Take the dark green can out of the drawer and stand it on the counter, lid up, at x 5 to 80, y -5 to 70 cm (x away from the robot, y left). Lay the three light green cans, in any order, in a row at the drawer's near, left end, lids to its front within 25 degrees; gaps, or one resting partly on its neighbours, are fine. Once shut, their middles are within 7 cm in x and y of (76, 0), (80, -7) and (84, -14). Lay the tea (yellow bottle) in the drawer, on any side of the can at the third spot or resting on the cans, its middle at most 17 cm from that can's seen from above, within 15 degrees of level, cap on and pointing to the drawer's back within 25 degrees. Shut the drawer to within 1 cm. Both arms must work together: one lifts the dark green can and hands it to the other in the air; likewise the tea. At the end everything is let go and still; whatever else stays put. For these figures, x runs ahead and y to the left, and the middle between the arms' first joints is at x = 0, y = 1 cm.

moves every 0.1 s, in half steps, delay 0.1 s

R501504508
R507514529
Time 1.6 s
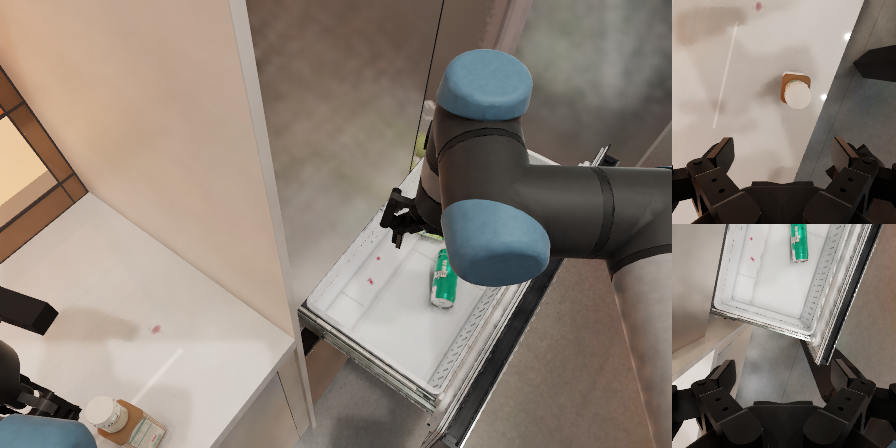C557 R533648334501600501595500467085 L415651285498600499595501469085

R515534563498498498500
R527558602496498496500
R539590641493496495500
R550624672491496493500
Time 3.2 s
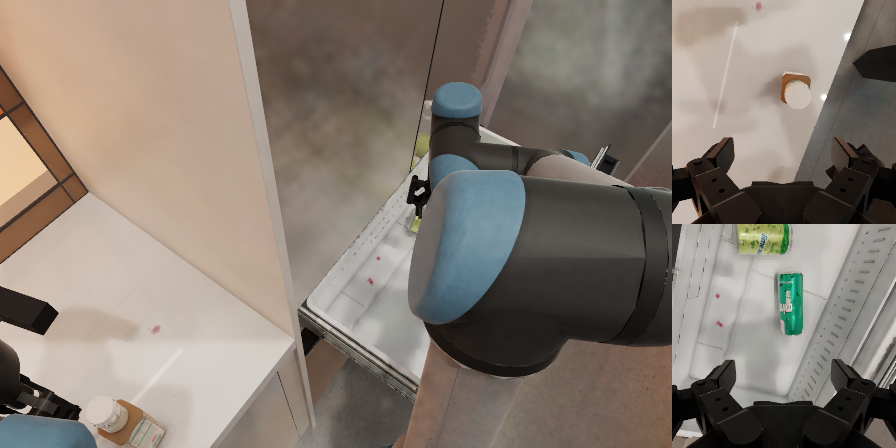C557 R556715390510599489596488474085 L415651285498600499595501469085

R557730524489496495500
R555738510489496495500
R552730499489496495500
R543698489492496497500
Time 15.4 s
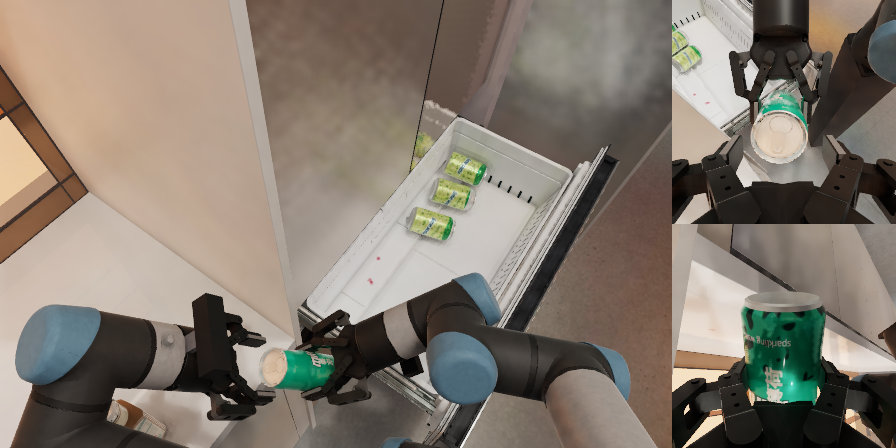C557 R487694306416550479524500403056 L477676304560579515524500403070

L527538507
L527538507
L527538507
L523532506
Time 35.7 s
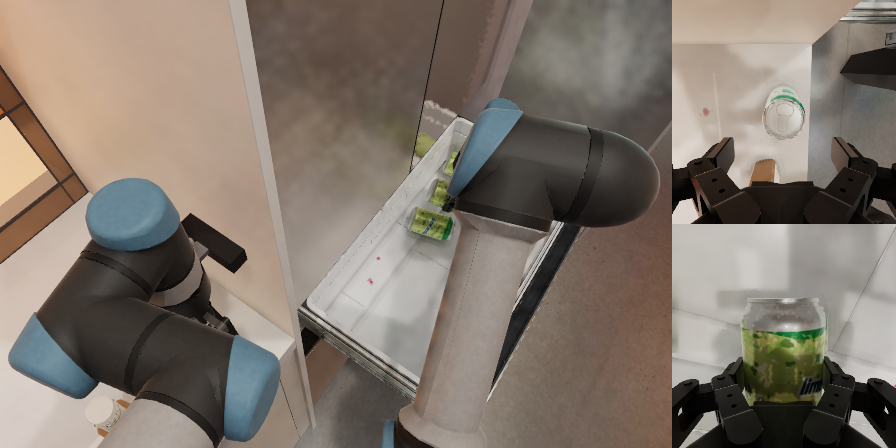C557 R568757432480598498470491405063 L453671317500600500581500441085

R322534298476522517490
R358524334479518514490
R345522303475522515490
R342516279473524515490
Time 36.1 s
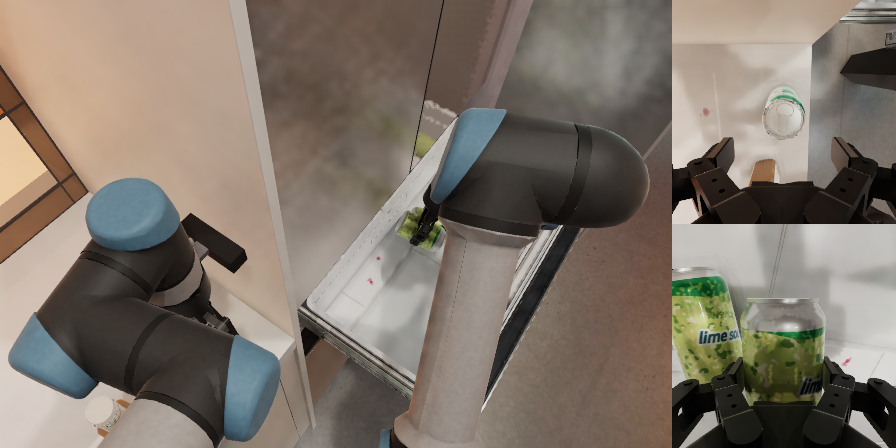C557 R548762411473596490463481409063 L453671317500600500581500441085

R374510320479518510490
R372506298477520510490
R378500294475520511490
R383494289475520509490
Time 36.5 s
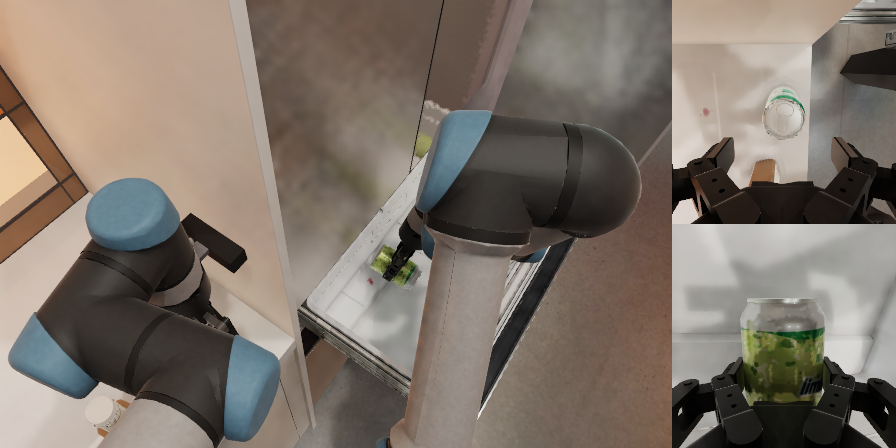C557 R532764387467593483457470415063 L453671317500600500581500441085

R397490306477518508490
R423490345483514506490
R449490397488510503490
R471492439492506503490
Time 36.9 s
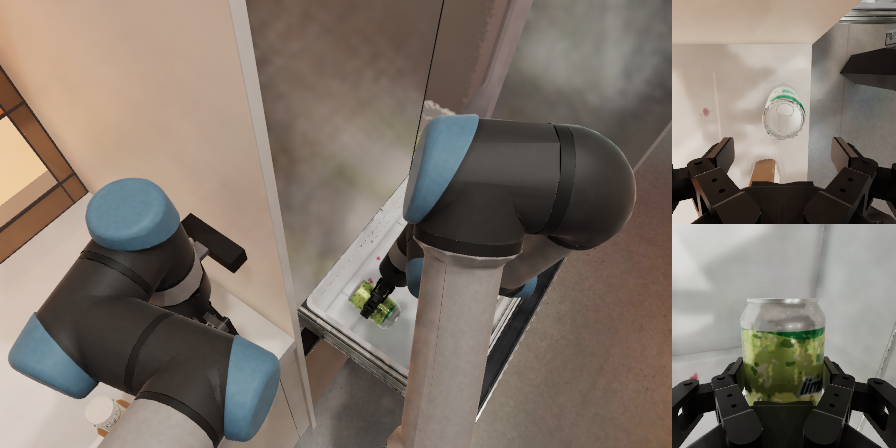C557 R519764364463590477452460422063 L453671317500600500581500441085

R485494469
R493494487
R495496494
R496496498
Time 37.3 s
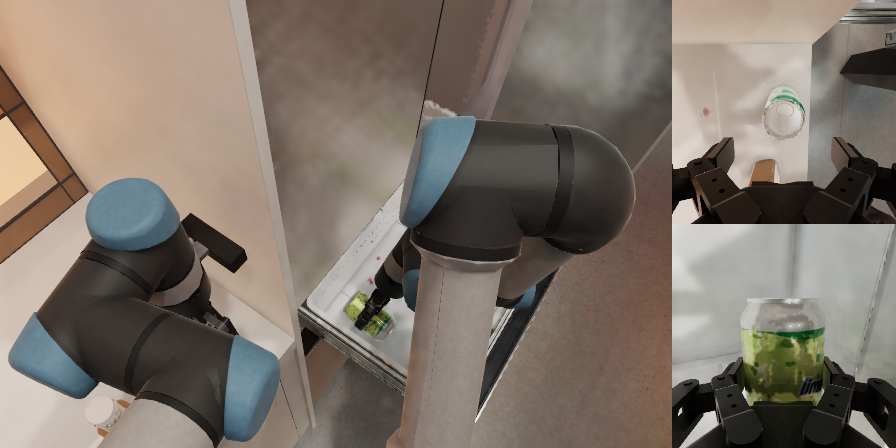C557 R517763358462589475451458424063 L453671317500600500581500441085

R498496498
hold
hold
hold
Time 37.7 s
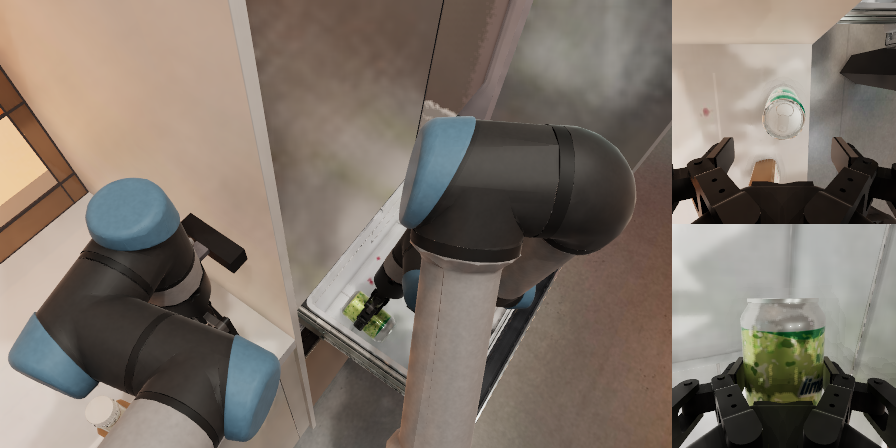C557 R517763358461589476451458424063 L453671317500600500581500441085

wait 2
R500512502
R502520502
R502530504
R502538504
R502542504
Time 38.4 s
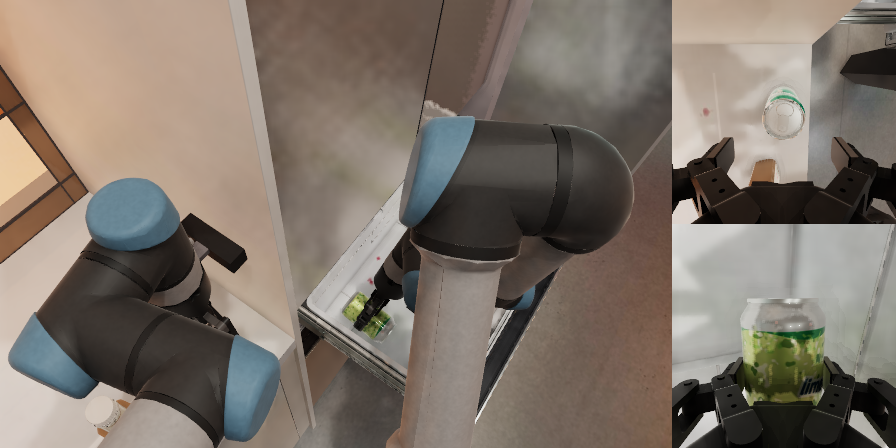C557 R517764358461589475451458424063 L453671317500600500581500441085

R502544504
R502544504
R502546502
R502546502
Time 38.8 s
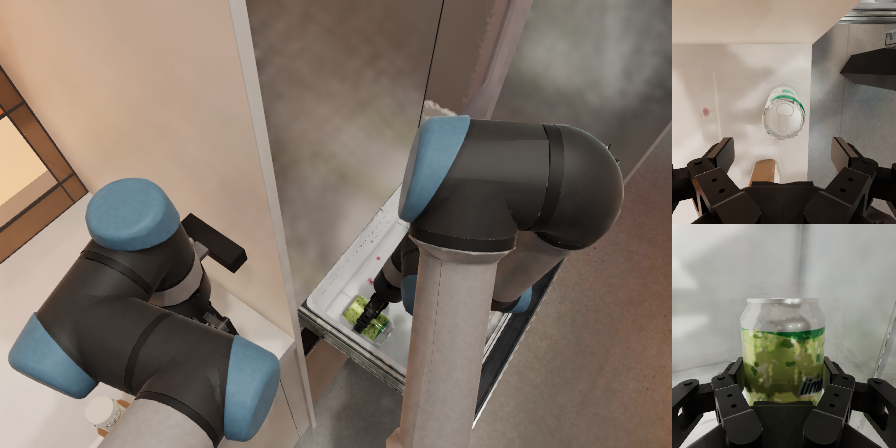C557 R517769358461589475451458424063 L453671317500600500581500441085

R502546500
R502540500
R500534500
R500528500
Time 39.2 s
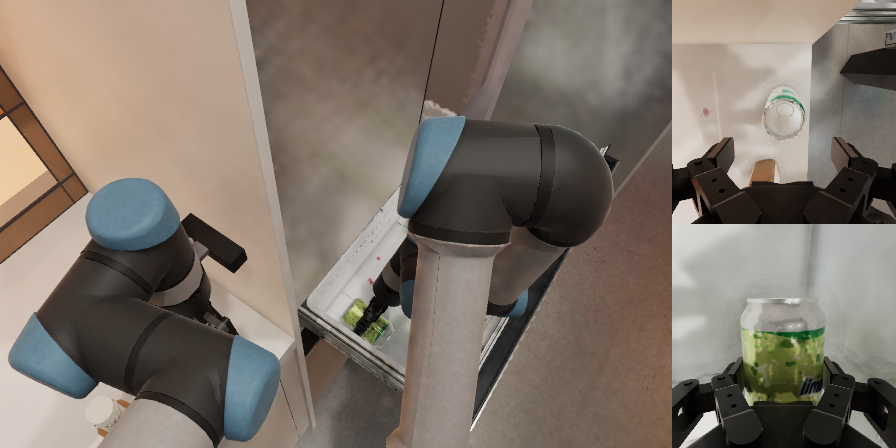C557 R517773358461589475451458424063 L453671317500600500581500441085

R500524500
R500518500
R500516500
R500512500500500500514
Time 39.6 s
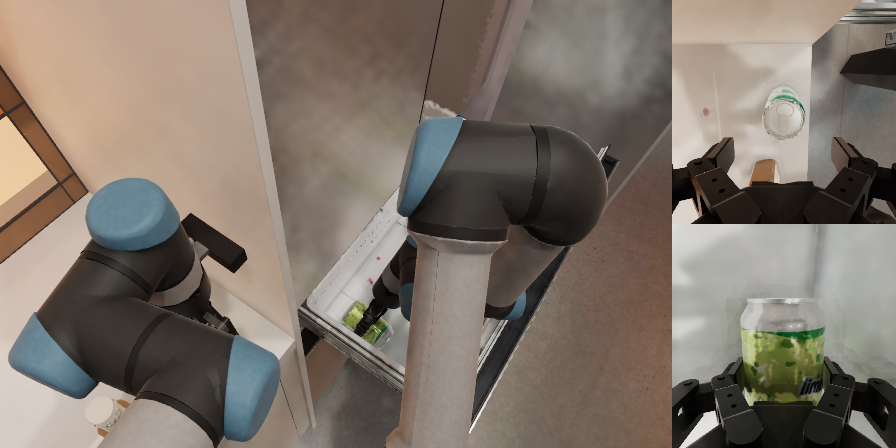C557 R517776358461589475451458424063 L453671317500600500581500441085

R500510500500500500512
R500508500500500500512
R500506500500500500512
R502496504500500500511
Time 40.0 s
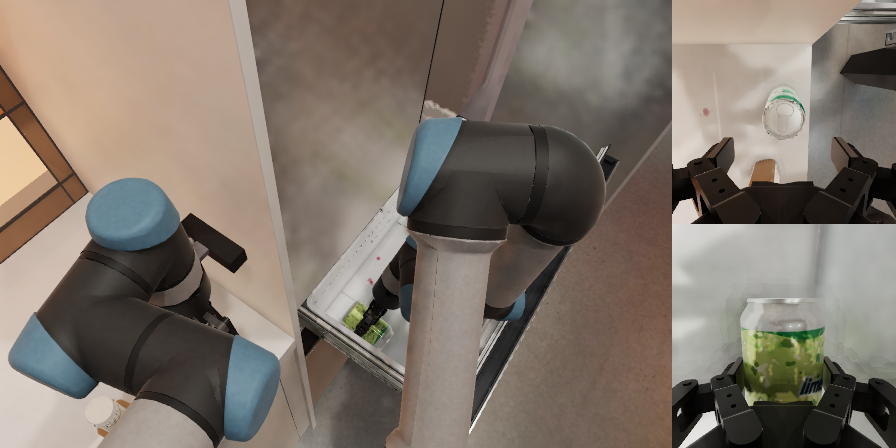C557 R517777358461589475451458424070 L453671317500600500581500441085

R505484506
R507474509
R509466513
R512460515
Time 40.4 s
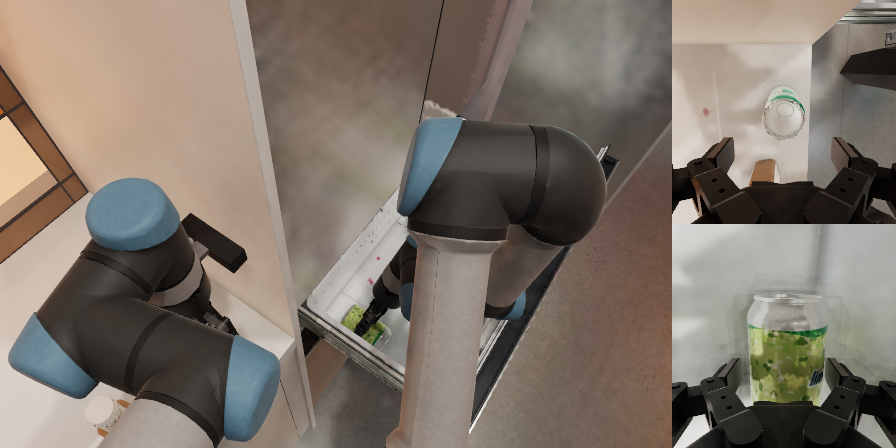C557 R517776359461589475451457424075 L453671317500600500581500441085

R512456515
R511454513
R509454509
R507452507502500500510
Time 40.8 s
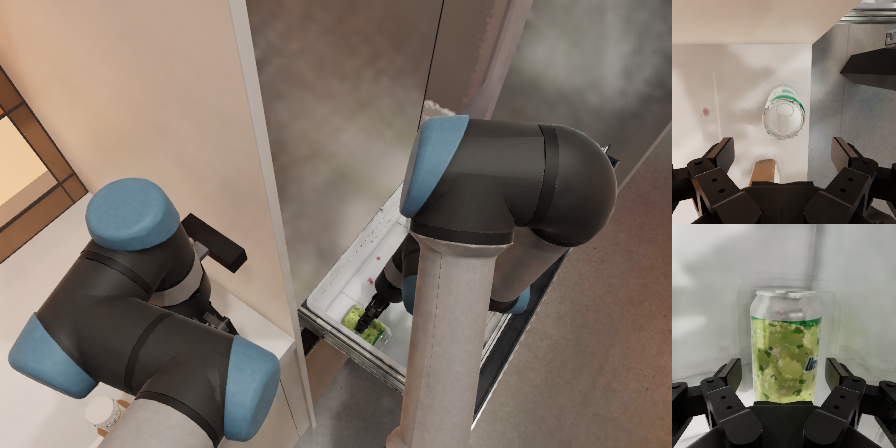C557 R518771360461589475451457424075 L453671317500600500581500441085

R506452503502500498510
R504452502500500498510
R504452500500500498510
R504452500
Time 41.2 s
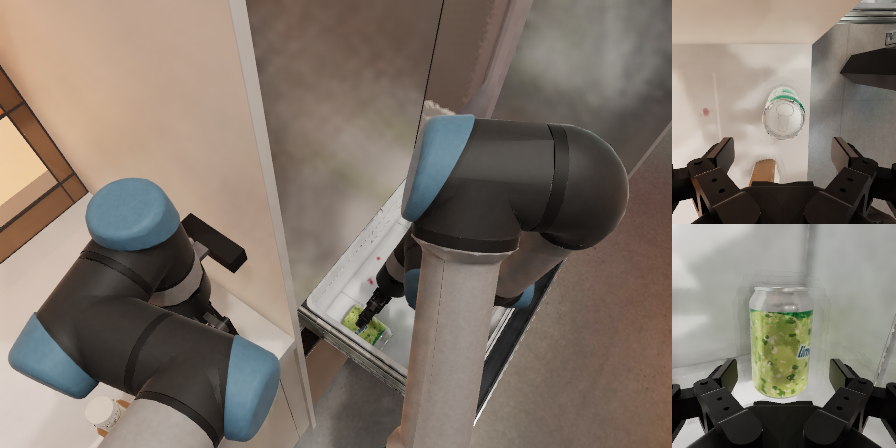C557 R518766361461589476451458424083 L453671317500600500581500441085

R502452498
R502464498
R502474498
R502484498
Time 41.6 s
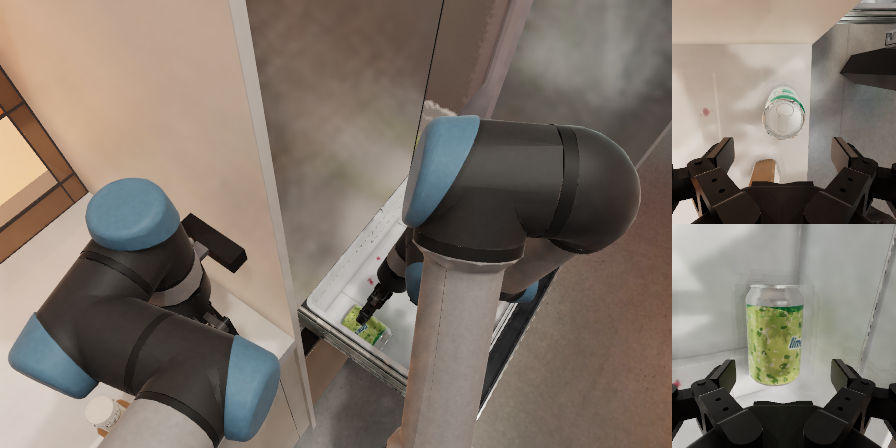C557 R518761361462589476451458424085 L453671317500600500581500441085

R502490498
R502492498
R502494498
hold
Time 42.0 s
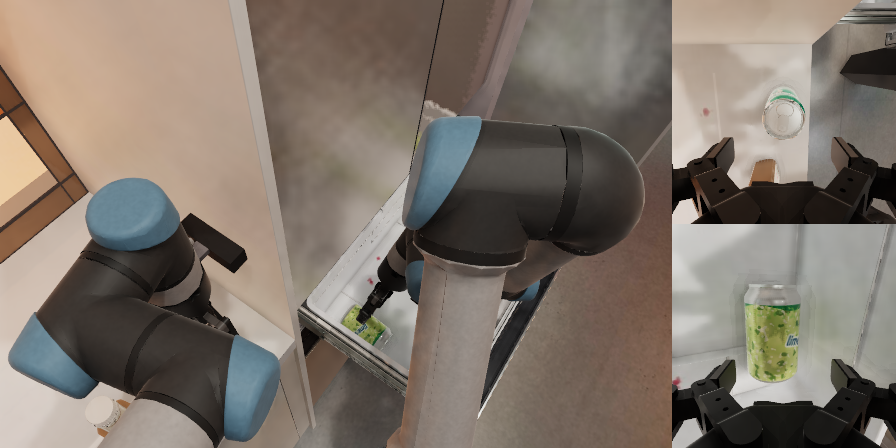C557 R518760361462589476451458424085 L453671317500600500581500441085

hold
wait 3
R510506521504498500500
R536512577514490497500
R578520653529480489500
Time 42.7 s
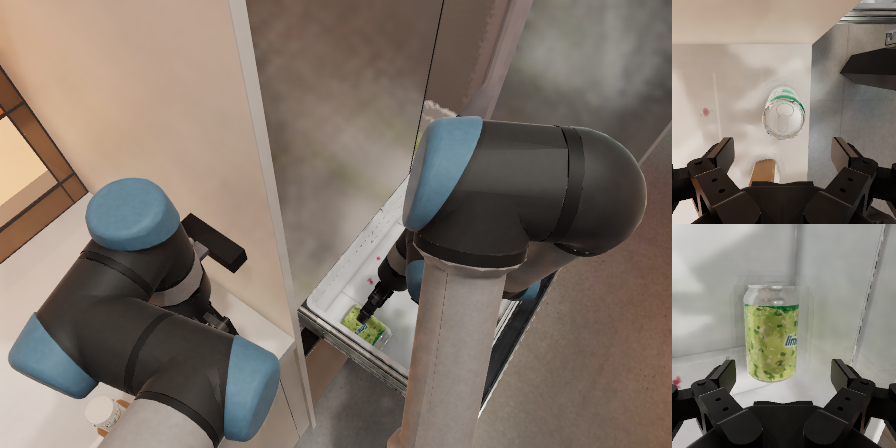C557 R519759361462589476451458424085 L453671317500600500581500441085

R627526734542468481500
R612522705536472482500
R647520748544466475500
R612514685532476481500
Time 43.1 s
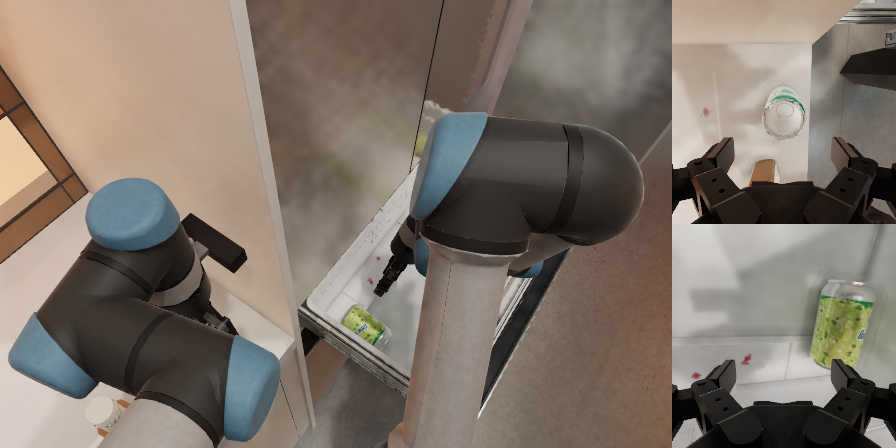C557 R530762383469594485457472414085 L453671317500600500581500441085

R643510716538470476500
R663502730539468472500
R634502687532474477500
R637496679530476475500
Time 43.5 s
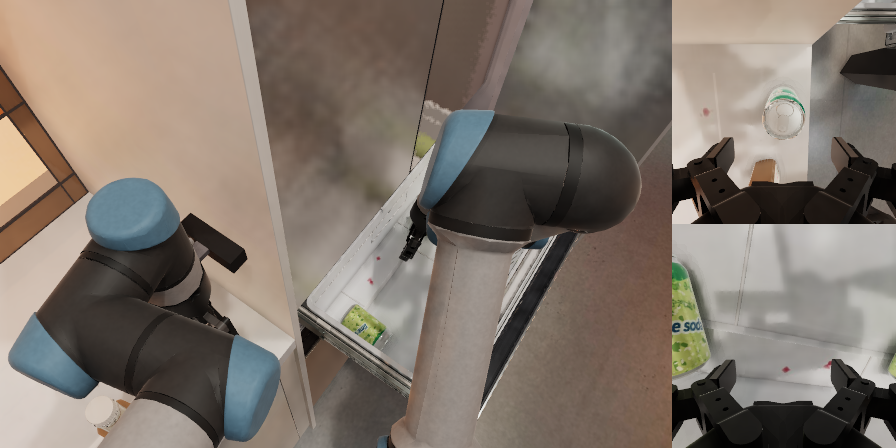C557 R546763408480598497466490406085 L453671317500600500581500441085

R611496639522482480500
R581498596516486484500
R551500561509492489500
R528502533505496493500
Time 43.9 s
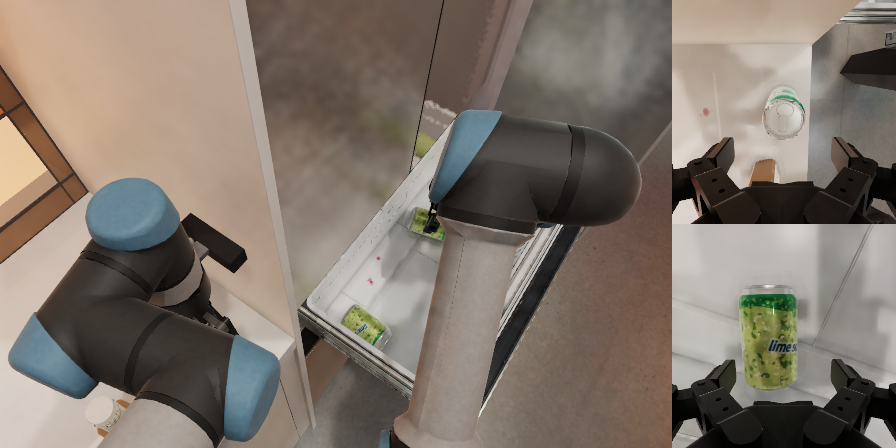C557 R560762426488599506474502404085 L453671317500600500581500441085

R514504517
R507504507
R504506504
R502506502
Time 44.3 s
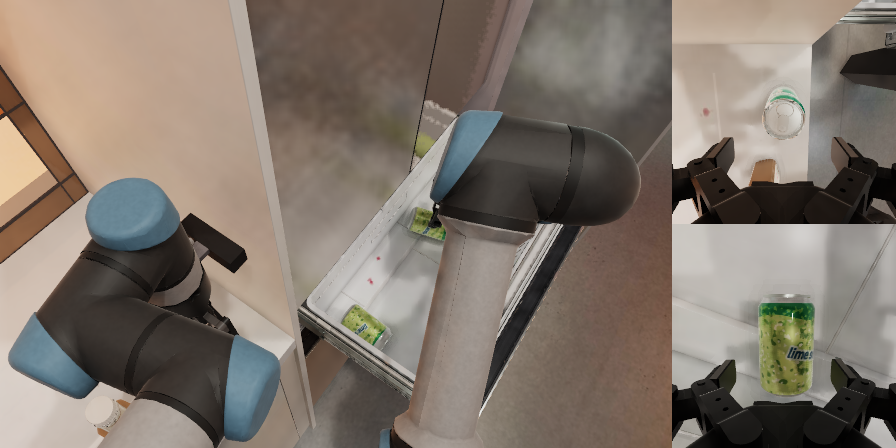C557 R562761429490599507475504403085 L453671317500600500581500441085

R500504502
hold
hold
hold
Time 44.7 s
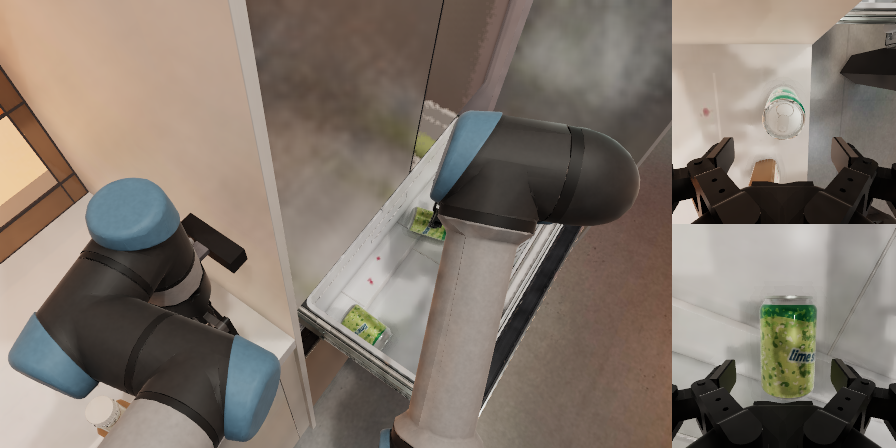C557 R563762429491599507475505403085 L453671317500600500581500441085

hold
R500510498498500496500
R500520496493502493500
R502530496491502489500
R501538494489502487500
R501542494489502487500
R499544494491502487500
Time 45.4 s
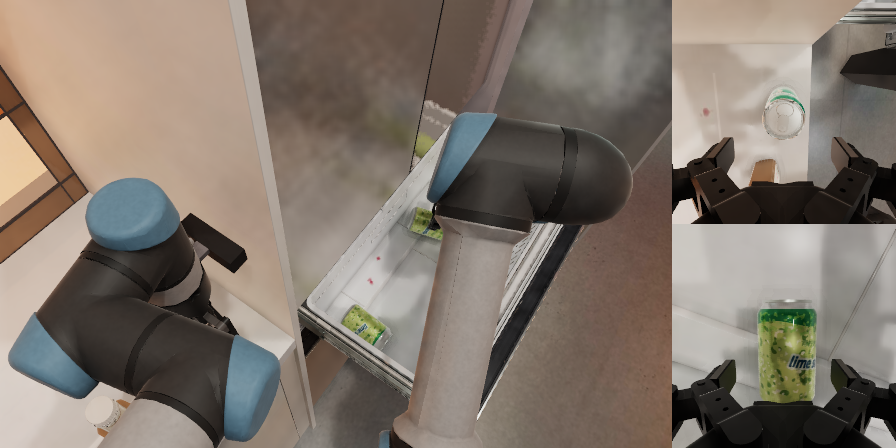C557 R563765429494600504474503403085 L453671317500600500581500441085

R499544494491502489500
R500546496493502493500
R498546496495502494500
R498546498
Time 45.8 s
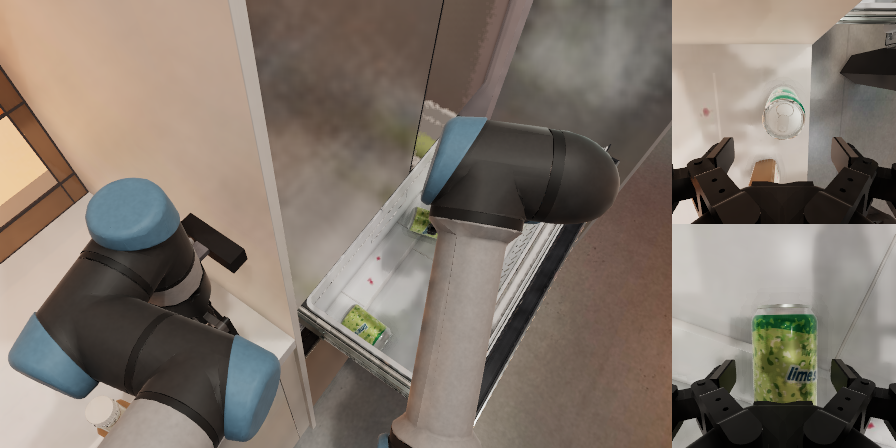C557 R564770429499600501473501404085 L453671317500600500581500441085

R498538498
R498532498
R498524498
R498520500
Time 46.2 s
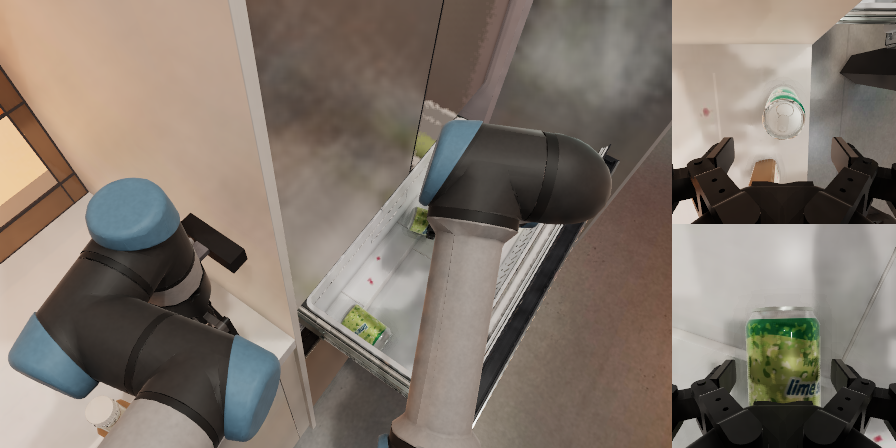C557 R564775428500600500473500404085 L453671317500600500581500441085

R498516500500500500460
R498512500500500500460
R496508500500500500460
R496504500
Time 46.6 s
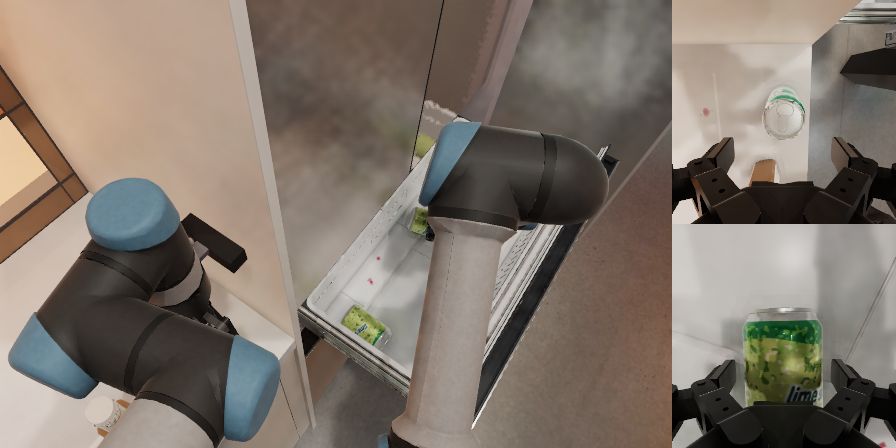C557 R564777428500600500473500404079 L453671317500600500581500441085

R496502500500500500466
R498502500500498500477
R498492498500498500477
R498480498500498500477
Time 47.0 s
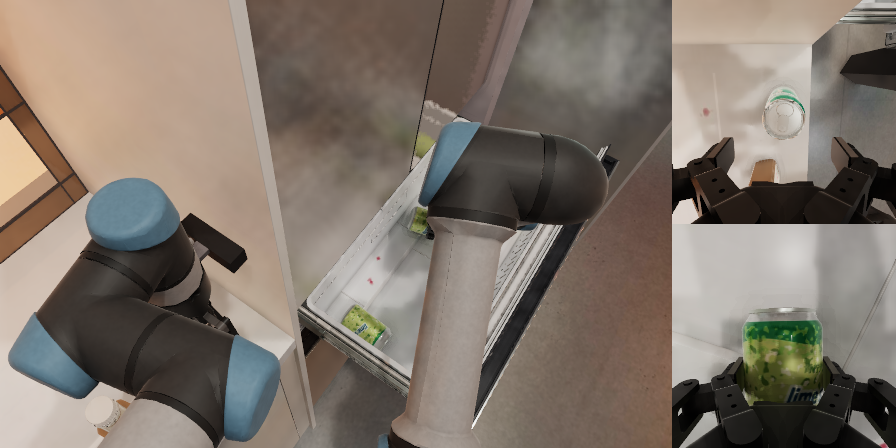C557 R564778428500600500473500404063 L453671317500600500581500441085

R498472498
R498462500
R498456500
R498452502
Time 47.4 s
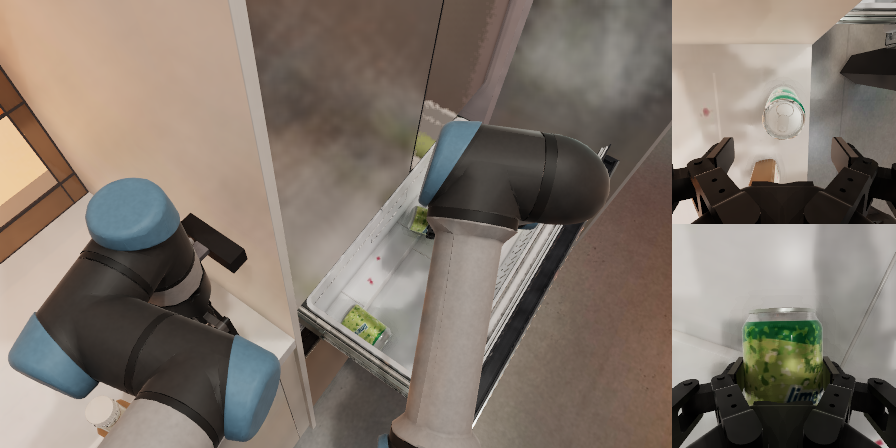C557 R563776428500600500473500404063 L453671317500600500581500441085

R498450502
R498448502
R498448502
R498448502
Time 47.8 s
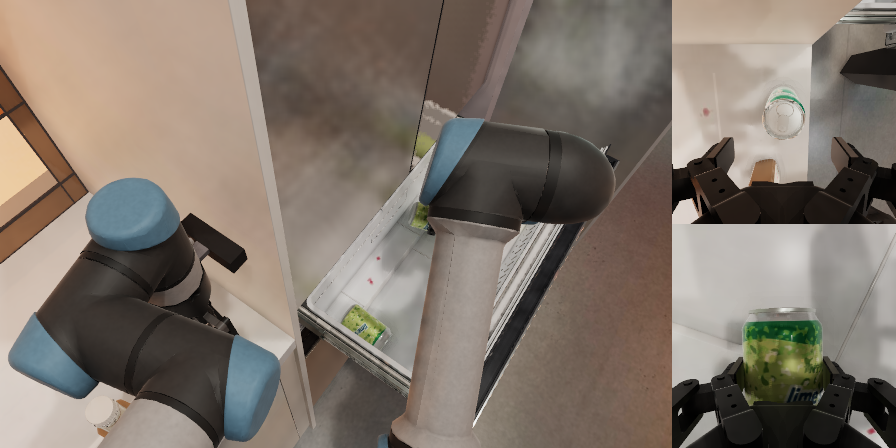C557 R563771428500600500473500404063 L453671317500600500581500441085

R498458500
R498468500
R498478500
R498484500
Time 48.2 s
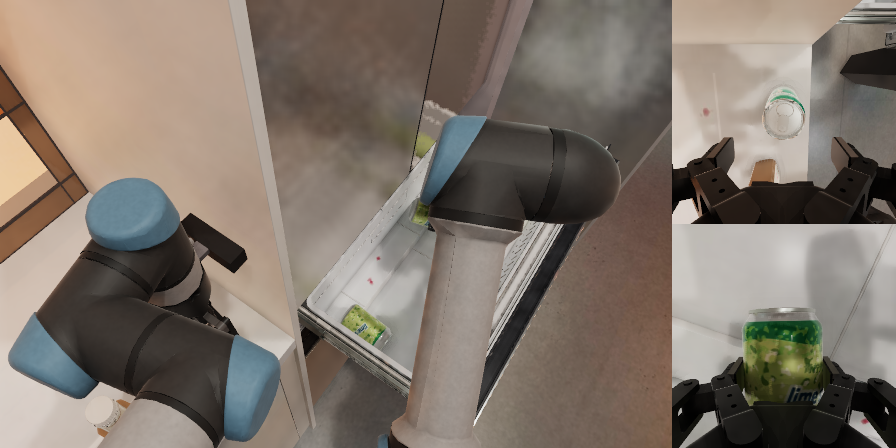C557 R563767428500600500473500404063 L453671317500600500581500441085

R498488502
R498490502
R500492502
R500496500
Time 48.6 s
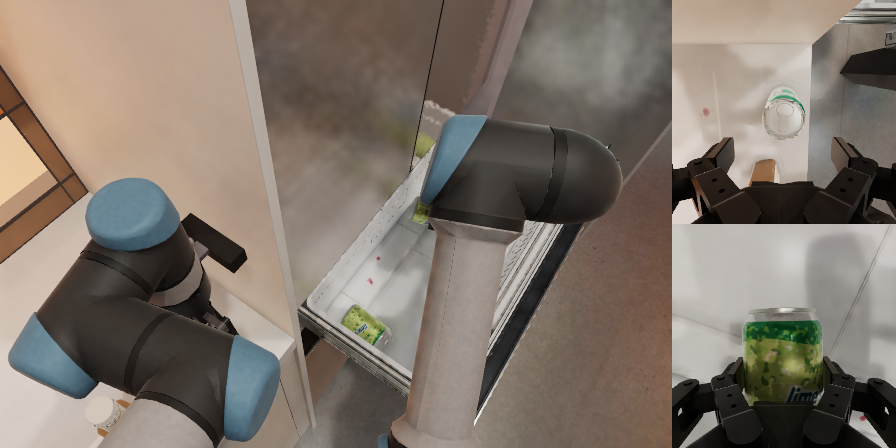C557 R563766428500600500473500404063 L453671317500600500581500441085

hold
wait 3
R477510470494506505490
R420526394479518514490
R353540288459534526490
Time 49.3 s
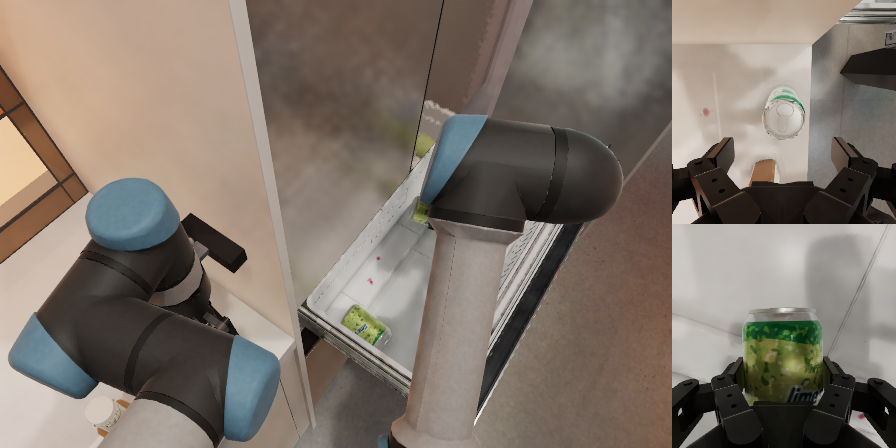C557 R562765427500600499473499404063 L453671317500600500581500441085

R363534303460530524490
R327530231445542530490
R369518291458532521490
R360508257450536519490
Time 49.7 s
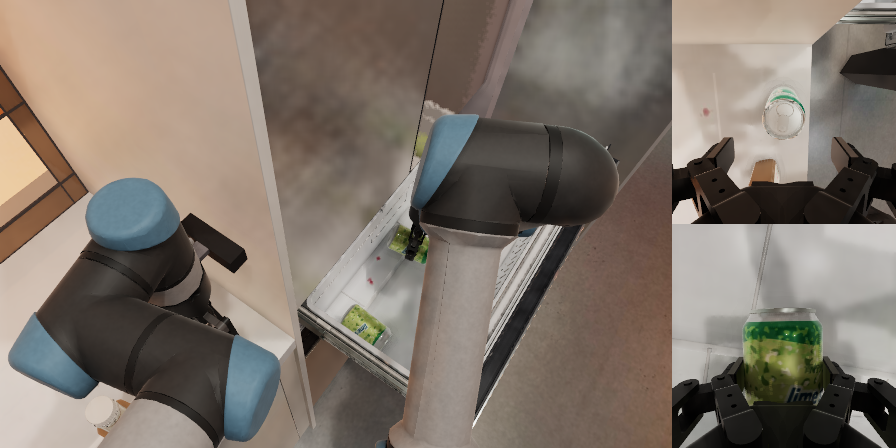C557 R546770403488598484462480410063 L453671317500600500581500441085

R399502320463528514490
R410498335465524512490
R440496388477518506490
R462498428484512504490
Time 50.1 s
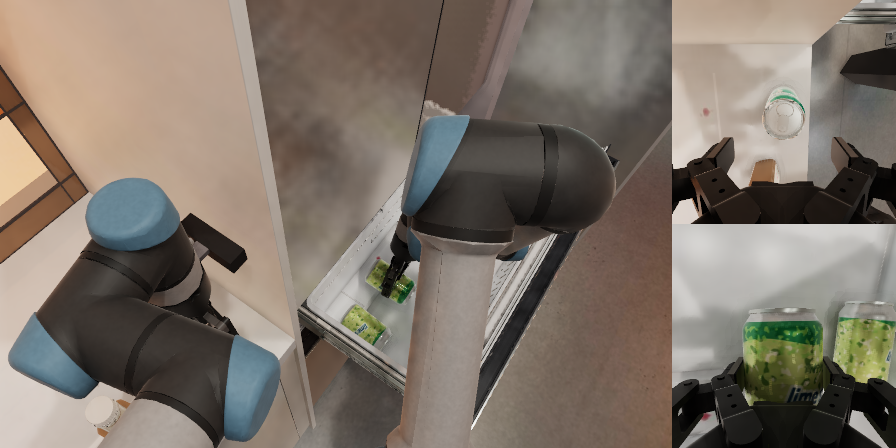C557 R532771379479593469453463420063 L453671317500600500581500441085

R478498460490506503490
R490498479496504502490
R495500490
R497500494
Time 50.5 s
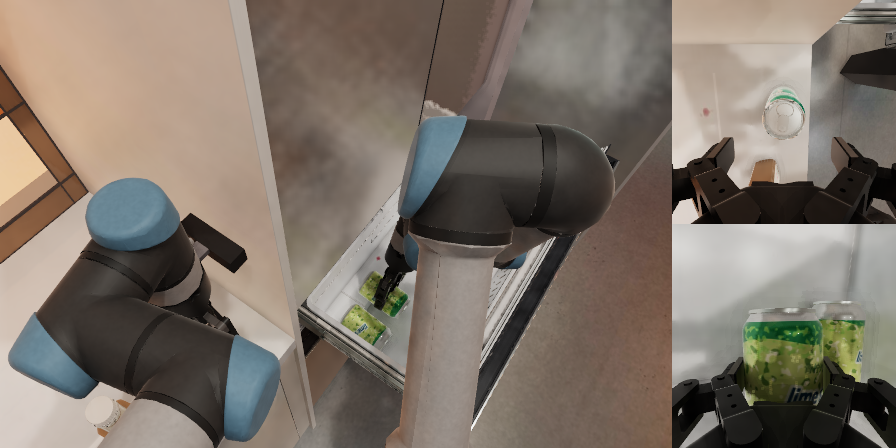C557 R529770373476591466451458424063 L453671317500600500581500441085

hold
hold
hold
R502500504
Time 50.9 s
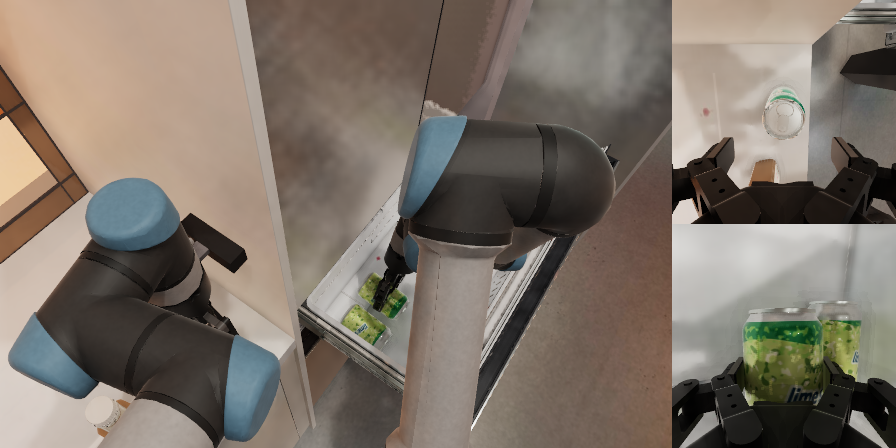C557 R528770372476591466451458424063 L453671317500600500581500441085

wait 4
R500510502
R500520502
R500528502
R500536500
R500534498
R500532496
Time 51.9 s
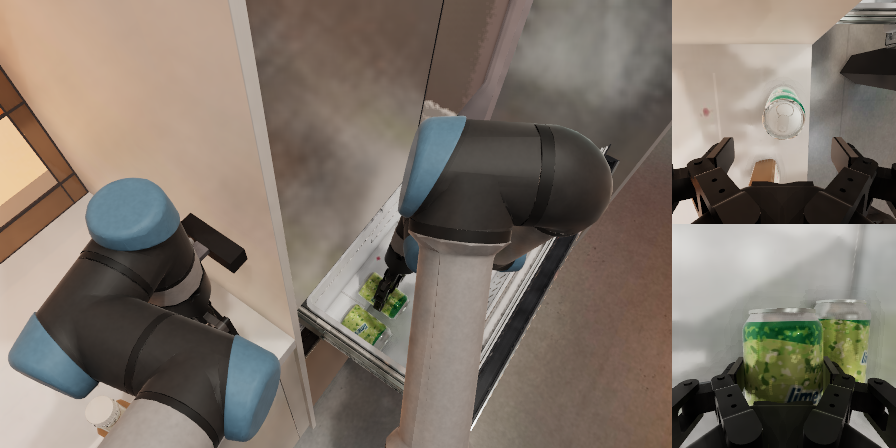C557 R529773373476591466450458424063 L453671317500600500581500441085

R499528494
R499524494
R499520494
R499516494
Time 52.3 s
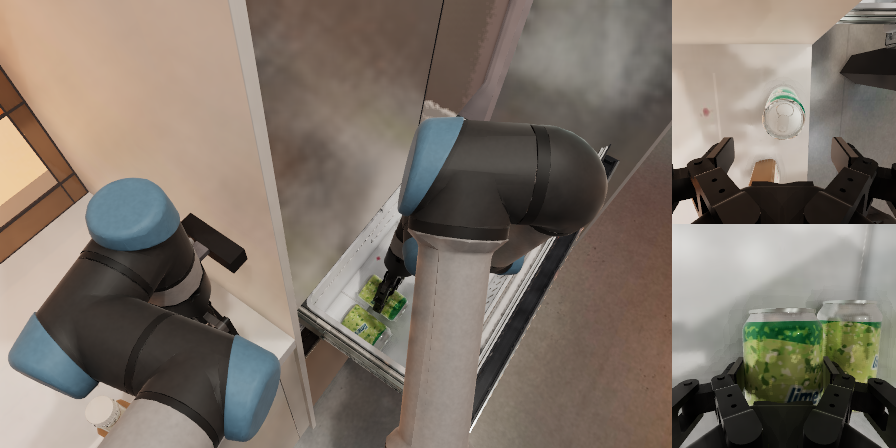C557 R529775373476591466450459424063 L453671317500600500581500441085

R499512494498500498514
R499510494498500498512
R499508494498500498512
R497506494498498500512
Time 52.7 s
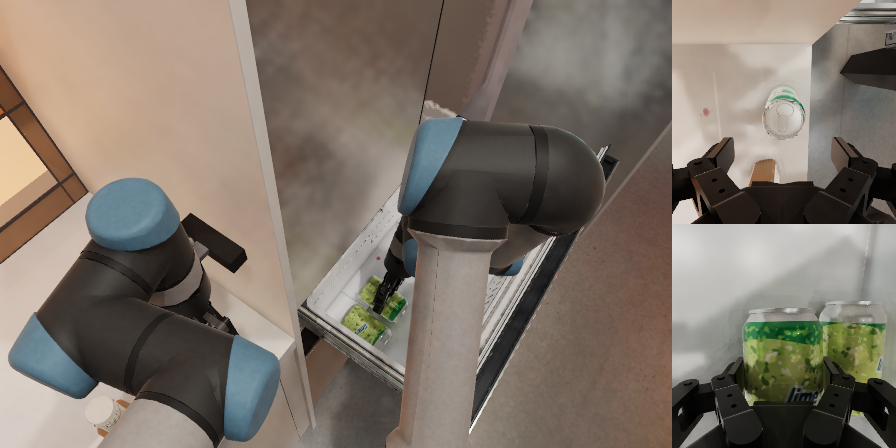C557 R529777373476591466450459424064 L453671317500600500581500441085

R500494500498498500511
R503482506
R507470509
R509462513
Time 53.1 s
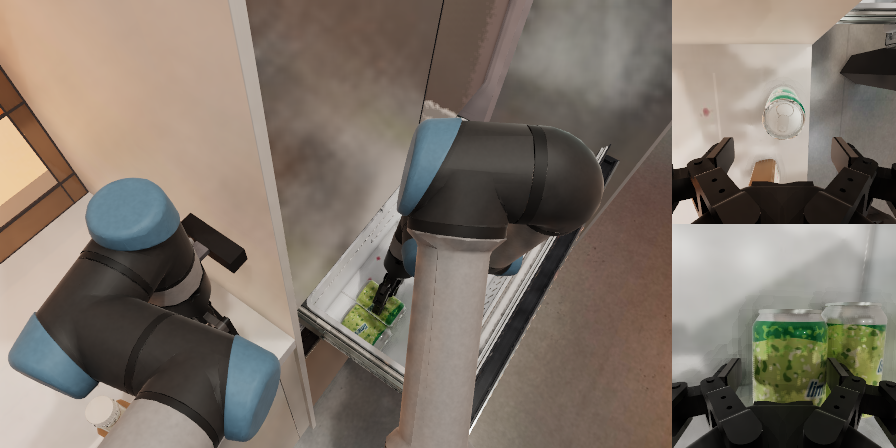C557 R529777373476591465451458424075 L453671317500600500581500441085

R510454515
R510450515
R509448513502500500510
R507446509502500500510
